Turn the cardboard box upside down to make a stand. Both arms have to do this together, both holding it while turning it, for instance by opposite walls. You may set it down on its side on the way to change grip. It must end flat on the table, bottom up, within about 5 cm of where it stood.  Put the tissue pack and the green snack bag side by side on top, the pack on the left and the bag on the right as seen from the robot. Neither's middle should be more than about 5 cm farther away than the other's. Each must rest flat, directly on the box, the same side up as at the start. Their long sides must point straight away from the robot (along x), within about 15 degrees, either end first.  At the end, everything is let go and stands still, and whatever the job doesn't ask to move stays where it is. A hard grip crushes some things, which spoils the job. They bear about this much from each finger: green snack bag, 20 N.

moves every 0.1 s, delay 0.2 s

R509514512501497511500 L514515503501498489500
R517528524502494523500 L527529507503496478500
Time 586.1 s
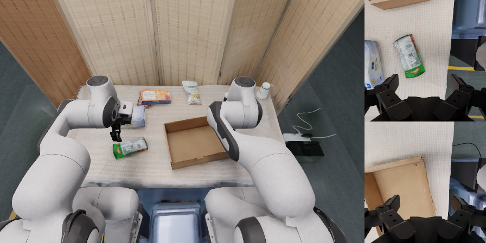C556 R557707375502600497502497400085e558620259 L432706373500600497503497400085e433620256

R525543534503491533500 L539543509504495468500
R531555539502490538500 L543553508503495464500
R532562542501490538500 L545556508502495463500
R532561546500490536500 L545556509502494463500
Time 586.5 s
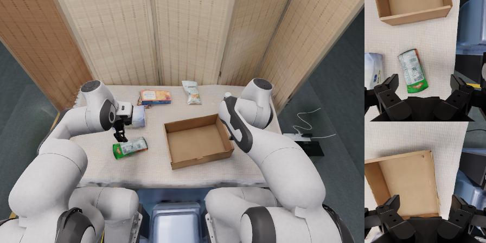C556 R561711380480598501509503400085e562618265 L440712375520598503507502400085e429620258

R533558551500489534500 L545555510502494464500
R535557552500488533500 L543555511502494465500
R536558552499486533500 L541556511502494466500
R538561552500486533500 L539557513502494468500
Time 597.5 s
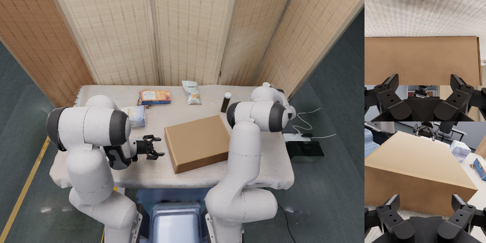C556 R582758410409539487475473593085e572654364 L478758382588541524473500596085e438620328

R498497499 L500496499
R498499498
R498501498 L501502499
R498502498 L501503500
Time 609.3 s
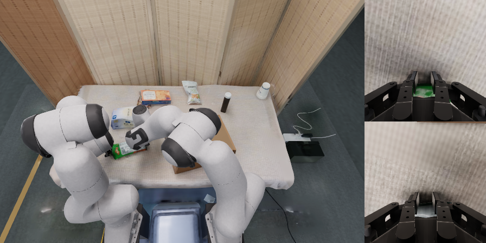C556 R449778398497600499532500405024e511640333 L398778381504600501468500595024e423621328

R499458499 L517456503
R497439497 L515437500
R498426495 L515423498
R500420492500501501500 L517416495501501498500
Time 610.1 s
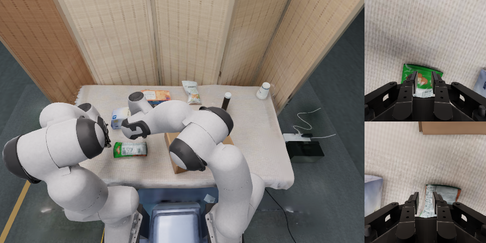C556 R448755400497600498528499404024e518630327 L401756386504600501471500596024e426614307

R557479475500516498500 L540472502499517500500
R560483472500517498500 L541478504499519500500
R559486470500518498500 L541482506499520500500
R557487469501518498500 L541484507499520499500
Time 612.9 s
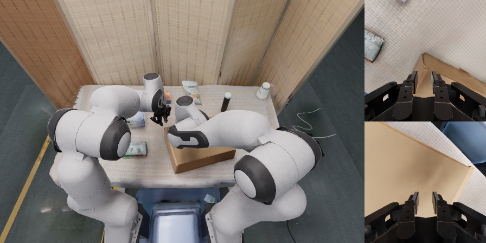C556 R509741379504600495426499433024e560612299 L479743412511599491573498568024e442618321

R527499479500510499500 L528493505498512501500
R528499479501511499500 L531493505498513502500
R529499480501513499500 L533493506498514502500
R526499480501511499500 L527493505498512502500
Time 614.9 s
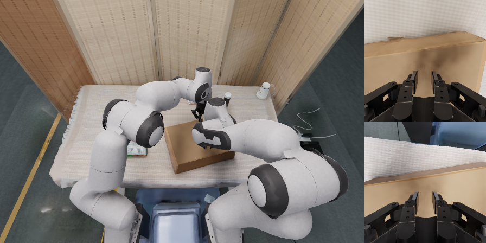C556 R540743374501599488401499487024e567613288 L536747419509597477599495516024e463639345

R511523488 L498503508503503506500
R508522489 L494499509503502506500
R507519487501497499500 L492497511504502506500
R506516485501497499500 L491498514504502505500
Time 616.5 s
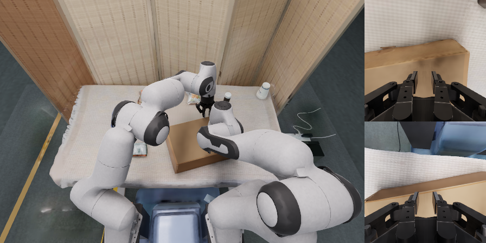C556 R544739367501599488401499489024e571615278 L541744427509597477599494513024e467647350

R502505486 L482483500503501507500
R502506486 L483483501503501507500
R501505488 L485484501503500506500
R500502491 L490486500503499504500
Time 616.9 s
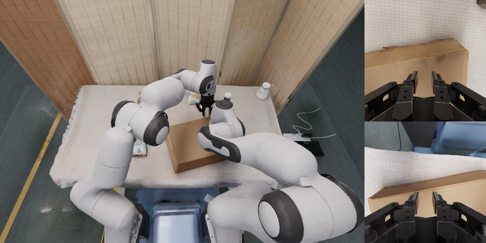C556 R545738367501599489401500489024e572616274 L540743427507597477599496512024e467647350

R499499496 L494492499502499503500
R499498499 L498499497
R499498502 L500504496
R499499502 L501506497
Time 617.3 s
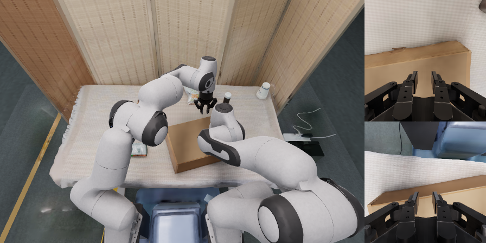C556 R545739364502599489401501489024e571616271 L537738428503598479599499512024e466645348

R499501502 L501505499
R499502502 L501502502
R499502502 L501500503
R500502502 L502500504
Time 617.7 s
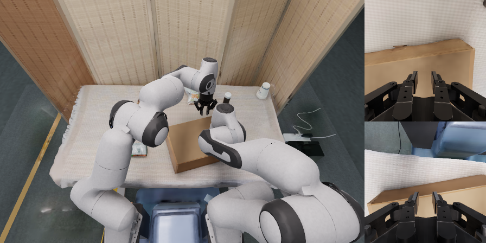C556 R545738364501599490401499488024e572617270 L537739427501598478599501512024e466644348

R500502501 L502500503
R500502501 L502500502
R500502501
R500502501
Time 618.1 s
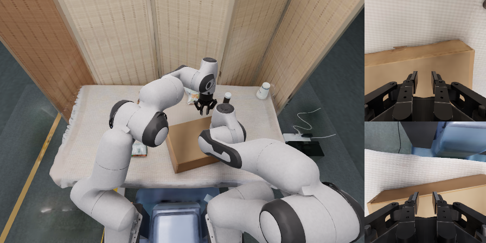C556 R545738364500600490401499488024e572617270 L537739427502598479599501512024e466644347

R500502501
R495491504499494500500 L478491493501487502500
R490479507500489501500 L454481486503473504500
R484474510500486501500 L428477477503466505500
R481470512500485501500 L410473466503464505500
R479473511499486501500 L402476457502465503500
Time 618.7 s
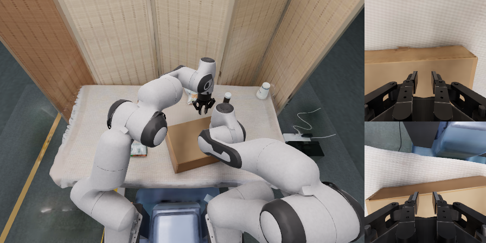C556 R544737365500600491402499482024e572617270 L532738428501598482596503526024e464640345

R479478510499487501500 L401483452501466502500
R479485510499488500500 L404490450501468501500
R480490510498489500500 L407496451501470500500
R480494511498489499500 L410498453502471499500
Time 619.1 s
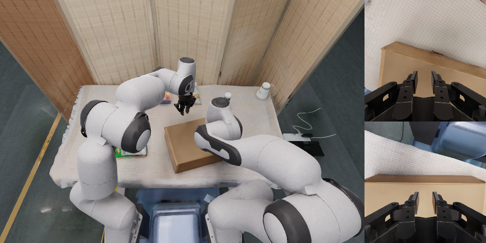C556 R538731369499600493405497468024e574617271 L504732421499599487582508557024e452625331

R480495513497489499500 L411499455502472499500
R479496515498489499500 L412498457502473499500
R478497517498490499500 L412497458503473499500
R478497517499490499500 L412497460504474500500
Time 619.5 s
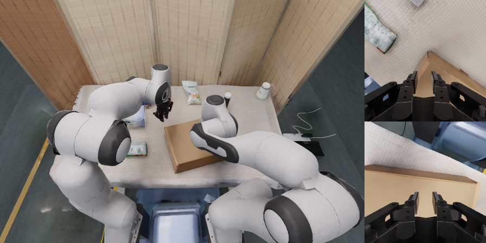C556 R532730370499600493409496458024e574616275 L476731410500599488562509578024e441616316

R478497518499490500500 L411496461504474500500
R477497518499489500500 L410497461504474501500
R477497518500489500500 L410498462504473501500
R477497518500488500500 L411502463504471501500
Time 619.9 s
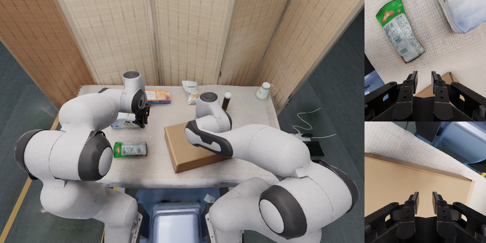C556 R526730373499600492414495449024e572614280 L448732400503600491539507592024e433613302

R477497517500488500500 L412505464504470501500
R477497516500487500500 L416511466505468501500
R478496516500487500500 L419515468505466501500
R480496515500487500500 L430520472504466501500
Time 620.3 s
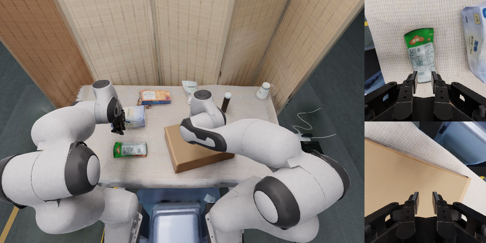C556 R520730377499600493421495439024e569613286 L421733390503600495510505599024e428612290

R482496514500487500500 L440523475504466500500
R487496512500490500500 L463516483502476500500
R491497509500494500500 L481510491501486501500
R495496507 L494505497500494501500
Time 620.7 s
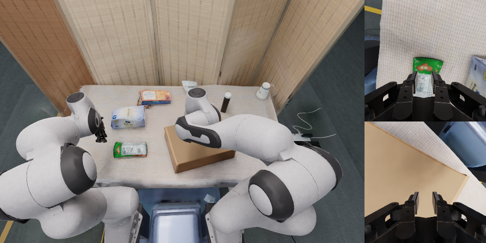C556 R516730379499600493430495429024e567613290 L399739382504600500476501597024e427612286

R496496506 L499502501500497501500
R496495505 L499502501
R496495505 L499502501
R497496504 L500502500
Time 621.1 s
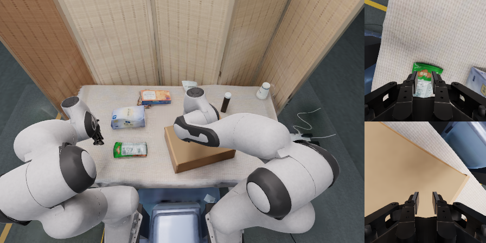C556 R515730380499600494433495426024e566612291 L396740380504600502469500595024e427612286

R498498503 L500502500
L500502500
L499502500
R502500498 L498502500
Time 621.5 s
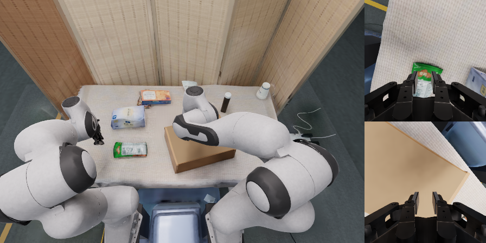C556 R513729382499600495433495426024e565612291 L396740380504600502468500595024e427612286

R502499498 L498501500
R501499498 L498501500
R500498498
R500499499
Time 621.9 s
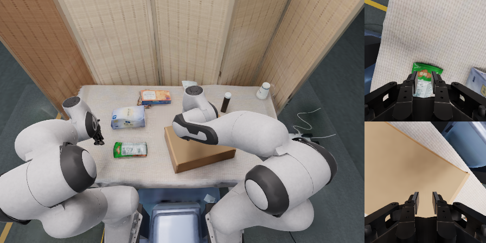C556 R514730382500600493433495426024e565612292 L396740380504600501468500595024e427612286

hold
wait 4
R476499502501489501500 L500497503500505500500
R452499505502477502500 L499495506500510500500
R426499509503470503500 L499495508500513500500
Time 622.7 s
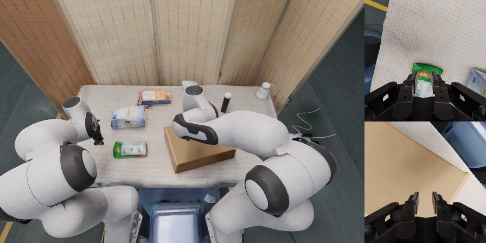C556 R513729381500600493434495425024e565612293 L396741380503600501468500595024e427612287

R410503514504469502500 L499497509499514500500
R404510519504470501500 L500501510499513499500
R403517522504471500500 L502504510498513499500
R414537522504474500500 L503518510498512499500
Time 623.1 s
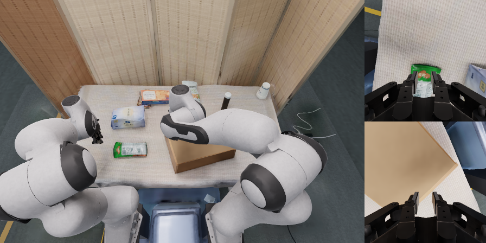C556 R494726381497600495457494410024e560612297 L395739382502600502478498597024e427612288

R424553522504476500500 L503531509499511499500
R442574520503480500500 L503547508499510498500
R455587517502483500500 L503559507499508498500
R467593514502486500500 L504566504499506497500
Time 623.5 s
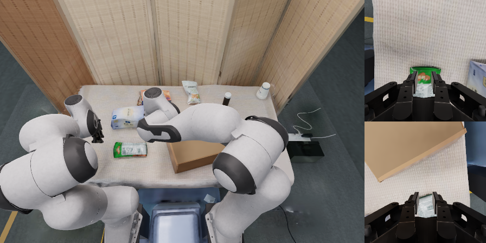C556 R469734383497600498484497401024e543615309 L395743384501600501489499599024e426612294

R474594512502487500500 L504569503499505497500
R482566510502491501500 L503549502499504498500
R487538508502495501500 L501529502
R490512508502498502500 L502509504
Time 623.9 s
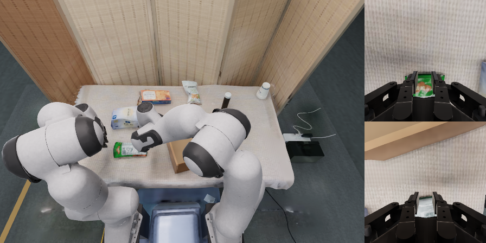C556 R460760385498600498499498400024e526623320 L395761385503600500496500600024e425615311

R492497508502500503500 L503497507
R494493506502500503500 L504493507502499498500
R496494504 L504494505502499497500
R498496502 L504495502502499498500
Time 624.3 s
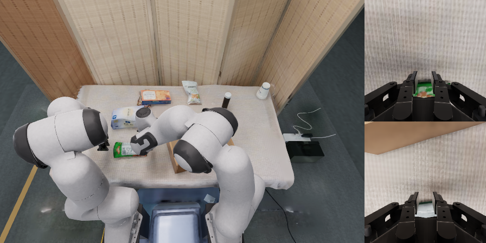C556 R458767386499600499502499400024e520628325 L394768385501600498498502600024e425617320

R500498500 L503496499
R501499499 L502496498
R502500498 L501496498
R502500497 L501497498
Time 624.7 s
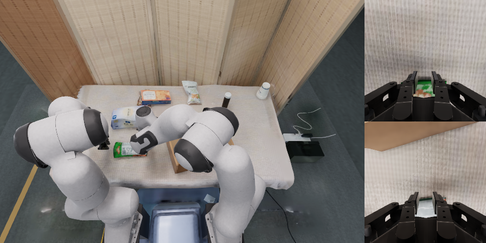C556 R457766388497600500502500400024e521628325 L395767386503600500498500600024e425617320

R502500497 L502498497
R503500497 L502499496
R503500498 L502500496
R503500498 L501500497
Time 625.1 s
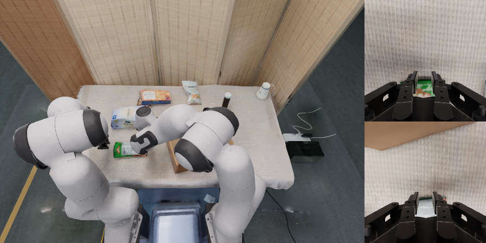C556 R457766387497600500502500400024e521628325 L395766386503600501497500600024e425617319

hold
hold
hold
hold
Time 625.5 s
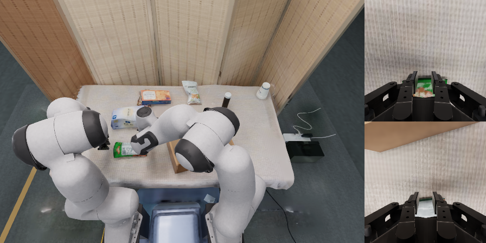C556 R457766387497600500502500400024e521627325 L395766385503600500497500600024e425617318

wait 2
R499510501 L500510501
R499517501 L501517500
R498523501 L501523500
R497527502 L500527501
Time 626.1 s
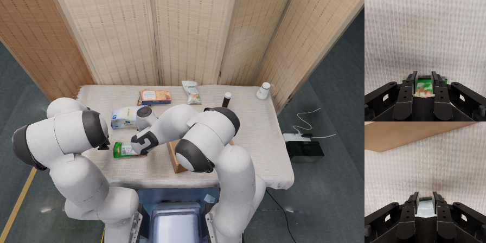C556 R458766387496600500502500400024e521627325 L396766385504600501497499600024e425617318

R496528502 L499529503
R496524503 L498526503
R494521504 L497524504
R493518505 L497522505
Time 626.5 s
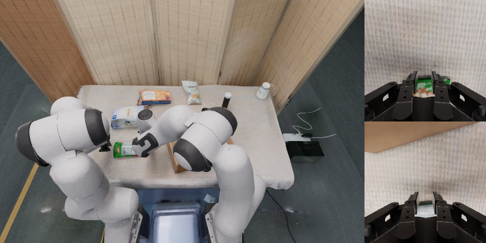C556 R458771386497600500502500400024e520629326 L397770384505600501497499600024e426618321

R491517505 L497521506
R490518505 L497521506
R490518506 L497520506
R490517507 L497518506
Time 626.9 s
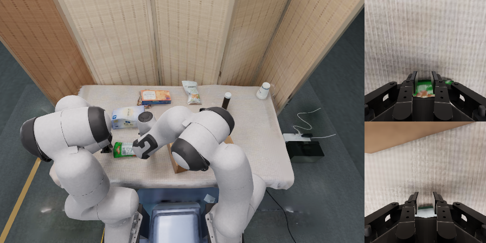C556 R458774386497600500503500400024e518630327 L398773384505600501497499600024e426619324

R491514507 L496516507
R491512508 L495514507
R491510508 L495512508
R491510508 L495512507
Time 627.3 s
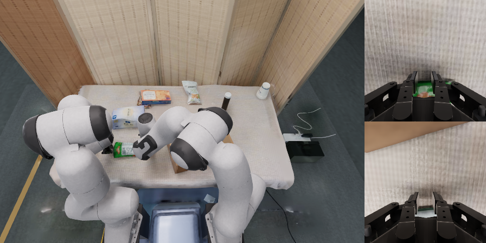C556 R458775385497600500503500400024e518631328 L399775384505600501498499600024e426620326

R491510508 L495512507
R492510507 L496512506
R494508505 L497510503
R496505502 L498507501
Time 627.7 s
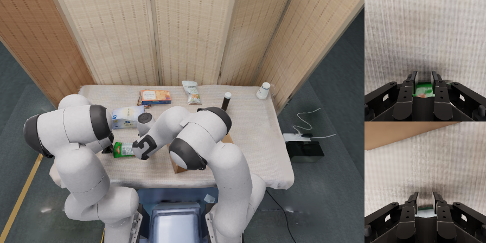C556 R457776386497600501503501400024e517632329 L398776385504600501497499600024e426620328

L499503500
R500498498
R500497498 L500498500
R501497498 L500498500
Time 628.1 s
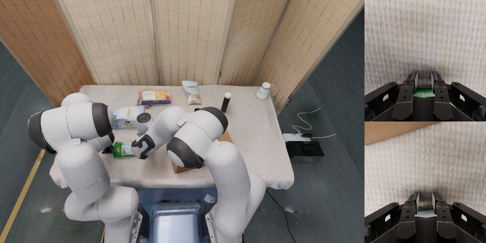C556 R456779388497600500503500400024e515634330 L397778386503600500497500600024e425622331

R502497498 L500498500
R502497498 L500498500
R502497498 L500498500
R502497498 L500498500
R502497498 L500498500
R502497498 L500498500
R499497498 L503497500
R496497498 L506497500
R493496498 L509497500
R493497498 L509497500
R492497499 L512497500
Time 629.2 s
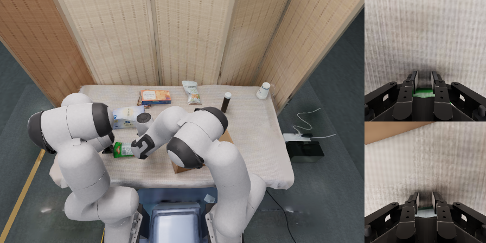C556 R455778387497600500502500400024e515634330 L397778386503600500497500600024e425622331

R490498499 L515497500
R491499500 L515497500
R493499500 L515497500
R495500500 L515497500
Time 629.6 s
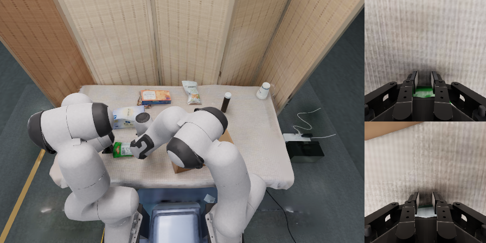C556 R454778387496600500503500400024e515634330 L397778386503600500497500600024e425622331

R496501500 L515497500
R496501500 L515497500
R496501500 L515497500
R496501500 L515497500
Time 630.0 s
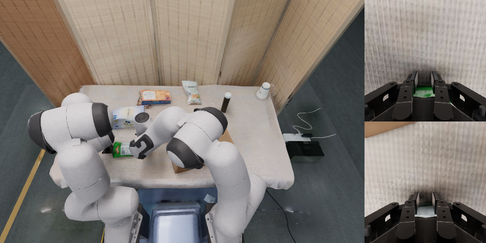C556 R453778387496600500503500400024e515634330 L397778386503600500497500600024e425622331

R497501501 L515497500
R499502502 L515497500
R500502503 L515497500
R500502503 L515497500
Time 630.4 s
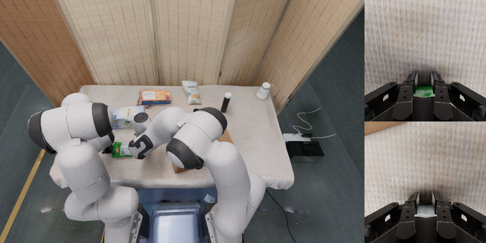C556 R452777386496600499502499400024e514634330 L397778386503600500497500600024e425622331

R500502503 L515497500
R500503503 L515497500
R500503502 L515497500
R500502501 L515497500
L515497500
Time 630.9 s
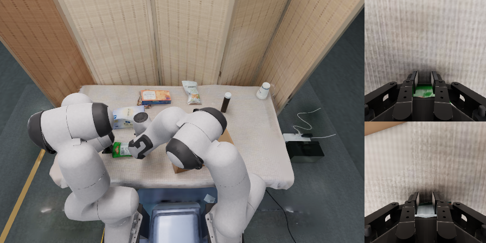C556 R452777387497600500502500400024e514634330 L397778386503600500497500600024e425622331

L515497500
L515497500
R499500500 L515496500
R498500500 L515494500
R498500500 L515495500
L515495500
L515495500
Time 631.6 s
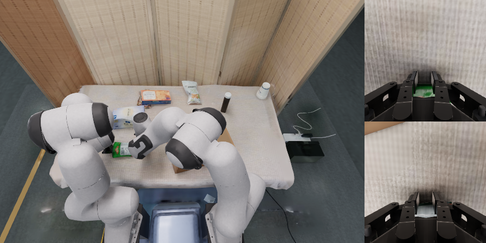C556 R452778387497600500502500400024e514635330 L397778386503600500497500600024e425622331

L515495500
L515495500
L515495500
L515495500
L515494500
L515495500
L515495500
L515495500
L515495500
L515495500
L512495500
L509495500
L506495500
L503496500
L502496500
L502496500
L502496500
L502496500
L502496500
L502496500
L502496500
L502496500
L502496500
L502496500
L502496500
L502496500
L502496500
L502496500
L501494500
L500492500
L500492500
L500492500
L500492500
L500492500
L500492500
L500492500
L500492500
L500492500
L500492500
L500492500
L500492500
L500492500
L500492500
L499489500
L498486500
L497484500
L498481499
R502501500 L500480497
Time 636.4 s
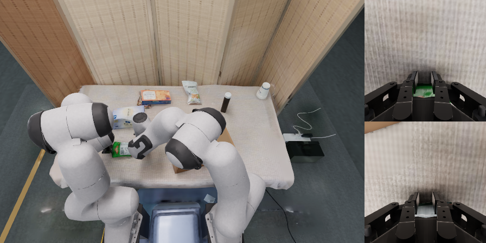C556 R451778387497600500502500400024e514635330 L396778386503600500497500600024e425622331

R503502500 L503481495
R504502500 L505482495
R503502500 L506483495
R503501500 L506484494
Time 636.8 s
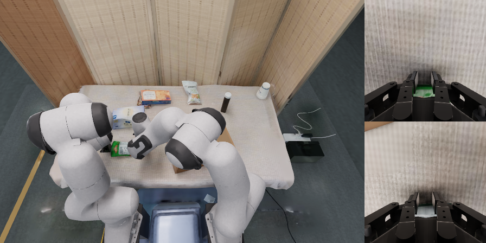C556 R450777387496600500502500400024e514635330 L394777387502600501497499600024e425622331

R503501500 L506485494
R503500500 L506485494
R502500501 L506486495
R502499500 L506488496
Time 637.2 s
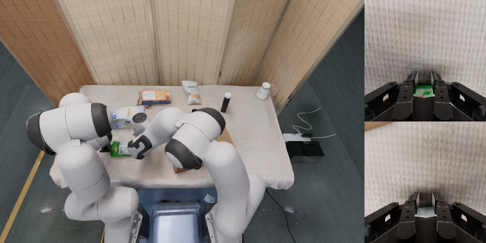C556 R451778387497600500502500400024e513635330 L394776387503600500497500600024e425621330

R502499500 L505491497
L503495498
L501498500
hold
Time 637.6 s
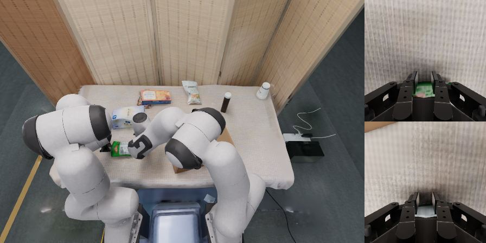C556 R451778387497600500502500400024e514635330 L396773385503600500497500600024e426620326

L498502502
L498503502
L498503502
L498503502
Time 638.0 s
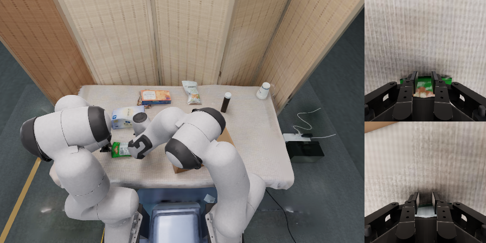C556 R451778387497600500502500400024e514635330 L396772385504600501497500600024e426619325

L498503502
L498503502
L498503502
L498503502
L498506502
L497509502
L497512502
L497512502
L498513503
L499513503
L499510503
